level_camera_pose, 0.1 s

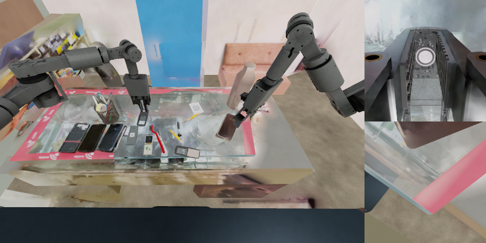R 248 462 378, -5 100 6, 78 0 63, 81. L -204 577 553, 0 100 0, 100 0 -5, 15. Base. Head 0 52. Camera 604, 0 78 63, 100 0 0
R562615344495600506578500563081 L449644388500600500600500495015 B500500500 E500500

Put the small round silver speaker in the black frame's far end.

L449645388500600499600500495012
